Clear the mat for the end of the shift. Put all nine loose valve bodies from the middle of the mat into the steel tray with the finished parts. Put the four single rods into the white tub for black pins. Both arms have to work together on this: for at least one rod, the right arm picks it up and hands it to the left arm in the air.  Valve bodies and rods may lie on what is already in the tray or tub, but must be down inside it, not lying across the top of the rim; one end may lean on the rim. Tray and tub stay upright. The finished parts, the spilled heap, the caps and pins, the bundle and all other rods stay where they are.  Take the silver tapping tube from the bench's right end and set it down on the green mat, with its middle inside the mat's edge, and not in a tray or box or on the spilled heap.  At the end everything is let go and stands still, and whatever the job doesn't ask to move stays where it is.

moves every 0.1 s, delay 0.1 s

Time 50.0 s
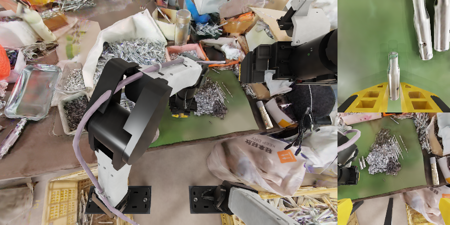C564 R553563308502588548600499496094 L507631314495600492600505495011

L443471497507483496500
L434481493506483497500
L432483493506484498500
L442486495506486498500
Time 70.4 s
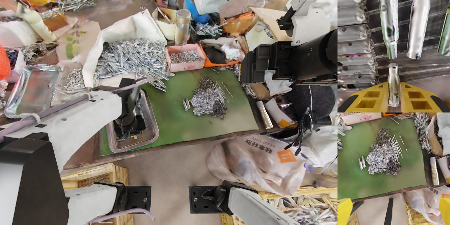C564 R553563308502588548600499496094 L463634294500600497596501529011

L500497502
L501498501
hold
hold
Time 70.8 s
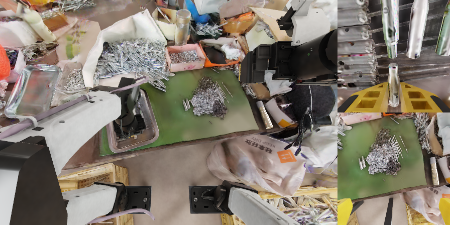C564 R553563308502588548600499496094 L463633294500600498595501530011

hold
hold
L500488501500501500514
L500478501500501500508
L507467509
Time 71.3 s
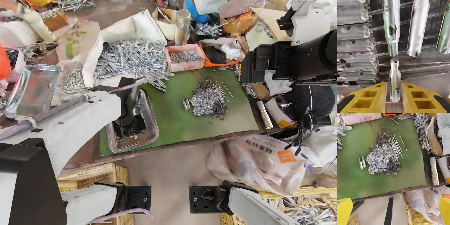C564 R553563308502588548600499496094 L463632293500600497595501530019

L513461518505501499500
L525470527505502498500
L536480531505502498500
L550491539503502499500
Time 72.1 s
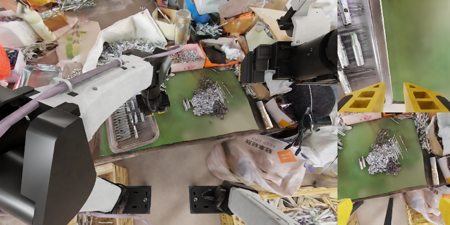C564 R553563308502588548600499496094 L487620313502600503597498524019

L561503543
L551511532500500499500
L545519525
L533526512
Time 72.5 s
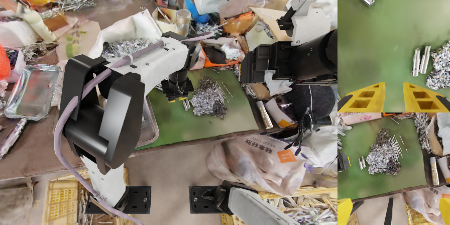C564 R553563308502588548600499496094 L506621326504600505597495522019

L527529506
L517522502
L512513503
L508507503
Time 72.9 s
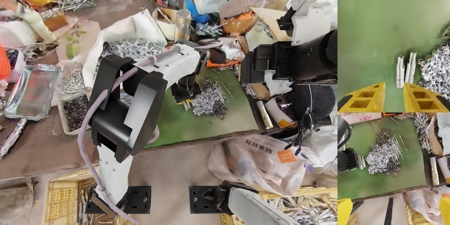C564 R553563308502588548600499496094 L512627327503600504597496523019

L507506504
L507507503
L506506503
L505506502
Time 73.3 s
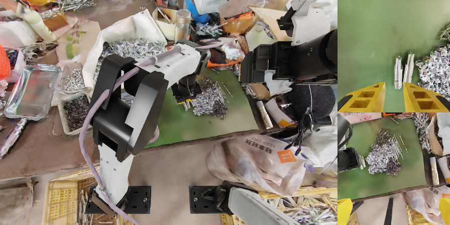C564 R553563308502588548600499496094 L513628328503600504597496524019

L503504501
L502502501
hold
hold
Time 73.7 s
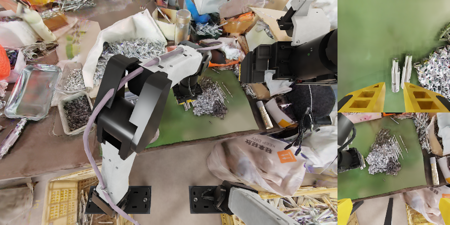C564 R553563308502588548600499496094 L514629328503600503597497523019

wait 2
L502500505
L504499510
L501500512
L495501512499501501500
L492501506
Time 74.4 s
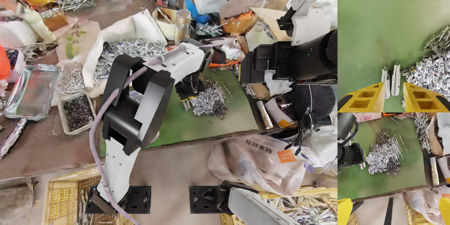C564 R553563308502588548600499496094 L516629332504600506597494523019

L492501503
L491500501
L492500501
L491501500
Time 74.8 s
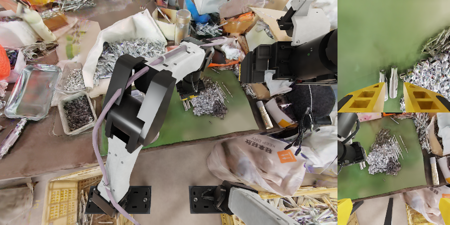C564 R553563308502588548600499496094 L517629333504600506597495522019

L491501500
L493501500
L495501499
hold
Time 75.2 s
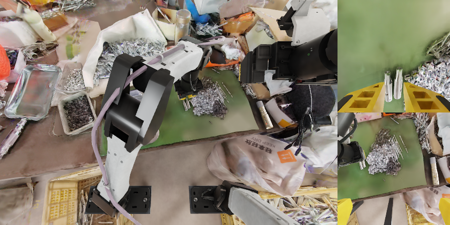C564 R553563308502588548600499496094 L515629333504600505597496522019

hold
hold
L495505499498499502500
L492509498497498503500
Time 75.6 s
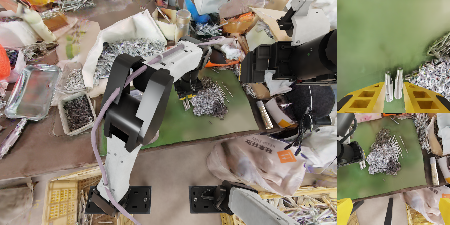C564 R553563308502588548600499496094 L515629334503600505598496522019

L492514498496498503500
L493517499496499503500
L495517498496499503500
L496516497496499503500
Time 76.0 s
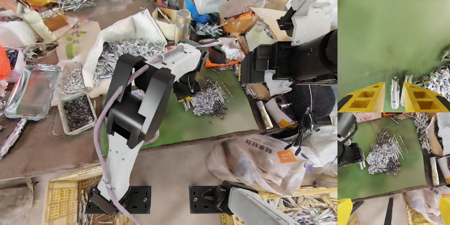C564 R553563308502588548600499496094 L513633333500600500597500523019

L498510498
L499506500
L500503501
L499503501
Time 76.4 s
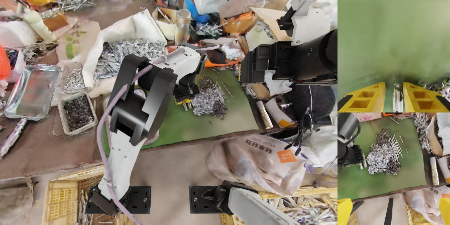C564 R553563308502588548600499496094 L512636332499600497597502523019

L499503501500500500495
L499503501500500500495
L499503500500500501494
L500502500500500501495
L500502500500500501495
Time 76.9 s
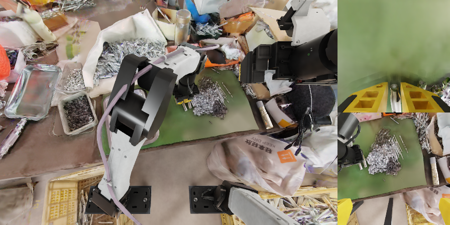C564 R553563308502588548600499496094 L512636332499600497597502523012

L500502500500500500495
L500502500500500500495
L499502499500500501495
L499502499500500501495
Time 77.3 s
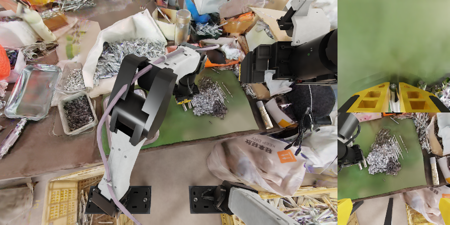C564 R553563308502588548600499496094 L512636332499600497597502523009

L499502499500500501507
L499502499
L499492499
L499483499
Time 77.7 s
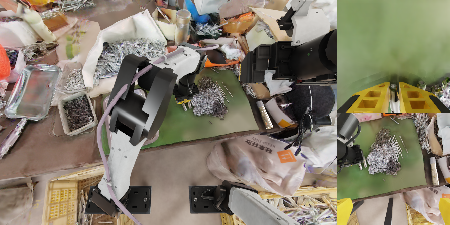C564 R553563308502588548600499496094 L512636332499600497597502523009

L497469499
L497456502503499498500
L490456499505499497500
L482457496507498496500
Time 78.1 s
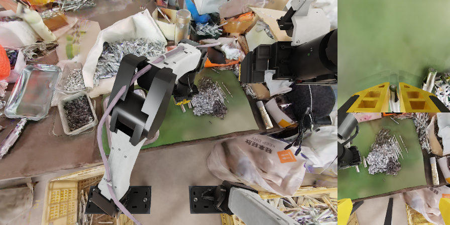C564 R553563308502588548600499496094 L510633329495599491597507523009

L465461484508498496500
L454469476507498496500
L444476468506498496500
L440480466506499497500
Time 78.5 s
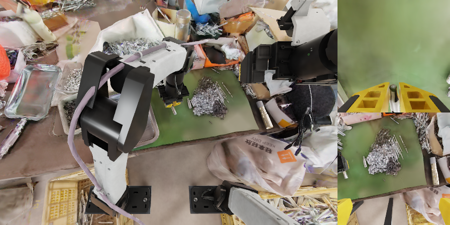C564 R553563308502588548600499496094 L497627321496600492596506527009

L440482464506500497500
L442483465507501497500
L452488472507501497500
L461493477506502498500
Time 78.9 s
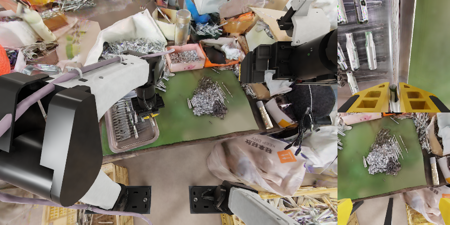C564 R553563308502588548600499496094 L476625308498600493595504532009

L474506486506503498500
L482517490505503499500
L491519494504503499500
L496516496503502499500
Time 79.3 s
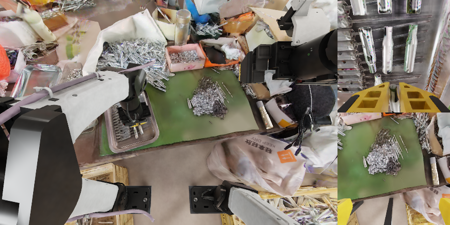C564 R553563308502588548600499496094 L467630303499600496595502532009

L499506500503502499500
hold
L499498501
L499498501
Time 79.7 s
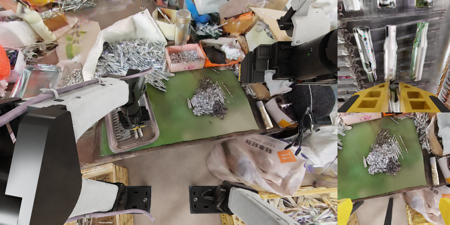C564 R553563308502588548600499496094 L466633302499600497595502530009

L500498501
L500497500
L500497501
L500497501
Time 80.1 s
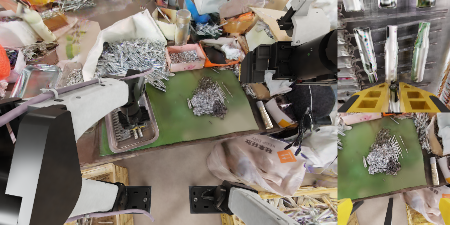C564 R553563308502588548600499496094 L466634302499600497595502530009

L501496501
L501496501
L501497502
L501498501
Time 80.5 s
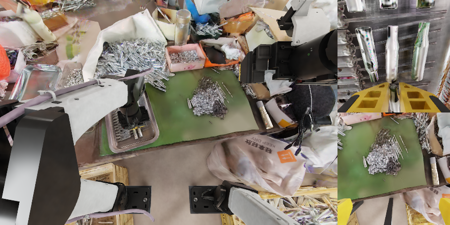C564 R553563308502588548600499496094 L466633302500600498595501530009

hold
hold
L501489501500500500514
L501479501500500500510
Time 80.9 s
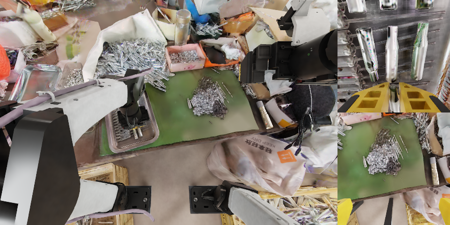C564 R553563308502588548600499496094 L466633302500600498595501530012

L507468506
L513462515504501499500
L525470523505502498500
L537479525505502498500
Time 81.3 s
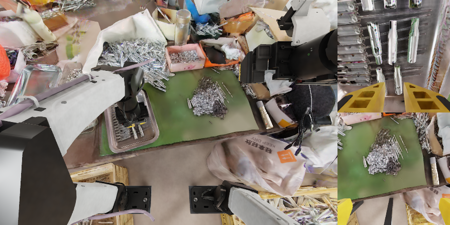C564 R553563308502588548600499496094 L466626302499600497596502529019

L553490529503502498500
L563499532500501499500
L570504534499500499500
L571504535499499499500
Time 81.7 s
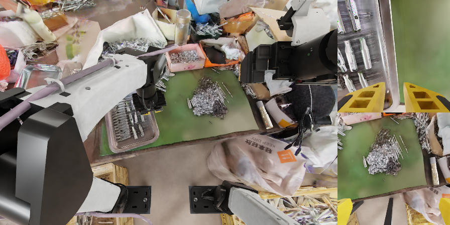C564 R553563308502588548600499496094 L483620313501600504598498522019

L568503534499499499500
L565505532500499499500
L556513524
L549520516499499500500
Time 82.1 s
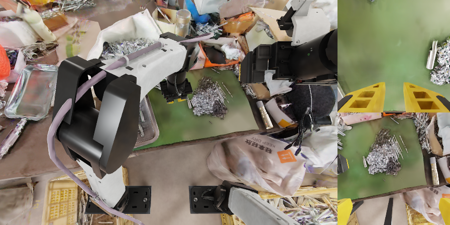C564 R553563308502588548600499496094 L505620325504600505598495519019

L536527506
L528530501498498501500
L517522498498497501500
L512514500
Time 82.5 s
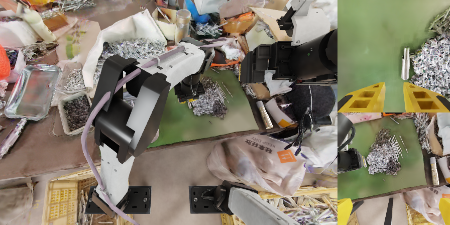C564 R553563308502588548600499496094 L515625327503600504598496518019

L507510500
L507510500
L507510500
L507510500
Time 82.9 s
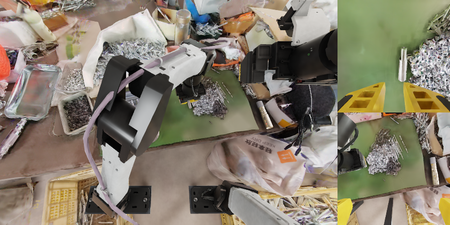C564 R553563308502588548600499496094 L516627327504600504598496520019

L506508500
L504504501
L503500502
L501499502
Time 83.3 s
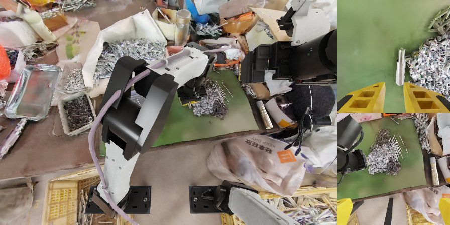C564 R553563308502588548600499496094 L518629327503600503598497520019

L501500500
L500500500
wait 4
L502505497499503501500
L504509494498505502500
L503513493497505503500
L501515494497504503500
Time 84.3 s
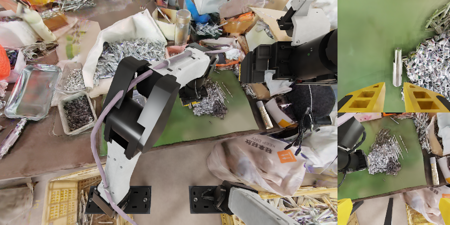C564 R553563308502588548600499496094 L519631326502600502598497519019

L498514496497503503500
L497513497497502503500
L497510497498502502500
L498507498498502502500
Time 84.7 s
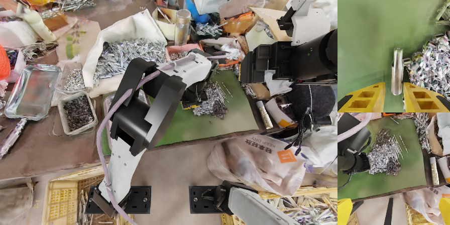C564 R553563308502588548600499496094 L519635325499600498598501518019

L498503498
L498503499
L498503498
L498503498
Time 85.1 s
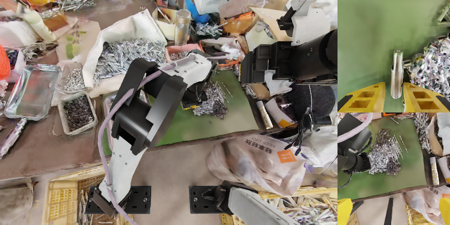C564 R553563308502588548600499496094 L519636325499600498598501518019

L498503498499502501495
L499503499499502500495
L499502499500502500494
L498502499500501500495
L498502498499500501495
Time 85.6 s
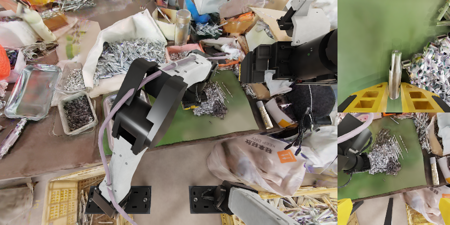C564 R553563308502588548600499496094 L519636325499600498599501517013

L498502498499500501495
L498502498500500501495
L499502499500500500495
L498502498499500501507
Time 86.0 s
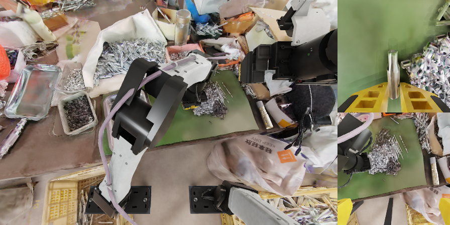C564 R553563308502588548600499496094 L519636325499600498599501516011

L498502498
L498502498
L499502499
L498502498
L498501498
L498502498
L499501499
L499501499
R501509504500500500495 L499492499
R502518509500500500495 L499482499
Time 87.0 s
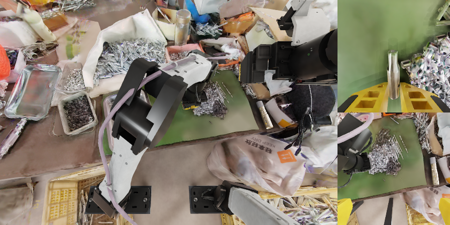C564 R553563308502588548600499496094 L519636325499600498599501516011

R504539516495497499494 L497469498
R506554520491494499494 L499456502503499498500
R507567524485490498494 L494453503507498495500
R508575527481487497494 L486452500509496494500
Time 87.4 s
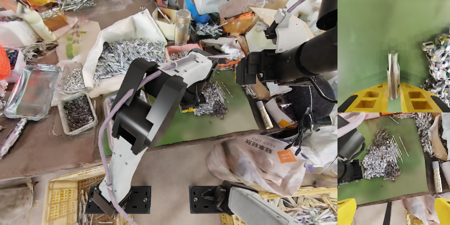C564 R555574315502589546600499499084 L515634320493599491598508516011

R509577528480484496494 L469457488509495494500
R509576528481483495494 L455466481509494494500
R510575527481483495494 L444474475508493495500
R510575525480483495494 L441478472507494496500
